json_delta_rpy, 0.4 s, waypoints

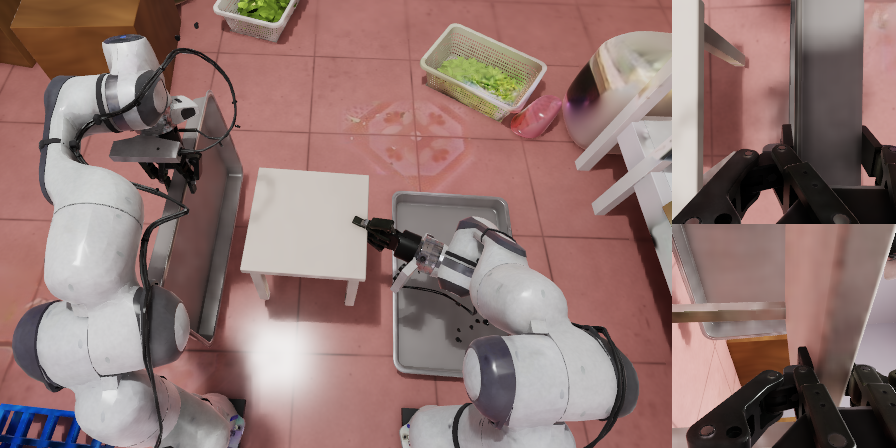R 470 -59 305, 38 93 3, 3 -5 100, 24. L 481 360 415, -31 -9 -95, 0 100 -9, 51. Camera -11 -3 1259, 45 0 -89, 5 -100 3

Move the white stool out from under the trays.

{"right": {"position": {"x": 1.8, "y": 3.5, "z": -29.7}, "rotation": {"roll": -1.0, "pitch": -1.9, "yaw": 0.0}, "grip": 0.00}, "left": {"position": {"x": -0.1, "y": 0.1, "z": 0.1}, "grip": 0.12}}
